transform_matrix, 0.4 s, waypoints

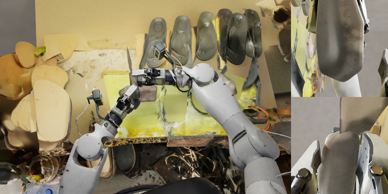R 542 -16 139, 17 98 4, 6 3 -100, 41. L 480 -12 139, 73 -68 0, 1 1 100, 87. Camera 127 2 957, 37 -5 -93, -14 -99 0
right matrix: 0.984 0.059 0.169 0.542 -0.171 0.033 0.985 -0.016 0.052 -0.998 0.042 0.139; gripper: 0.041
left matrix: 0.680 0.007 0.733 0.480 0.733 0.006 -0.680 -0.012 -0.009 1.000 -0.001 0.139; gripper: 0.087

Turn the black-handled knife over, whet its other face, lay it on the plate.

right matrix: 0.984 0.059 0.169 0.542 -0.171 0.032 0.985 -0.016 0.052 -0.998 0.042 0.139; gripper: 0.000
left matrix: 0.681 0.008 0.732 0.486 0.732 0.006 -0.681 -0.019 -0.010 1.000 -0.002 0.139; gripper: 0.088
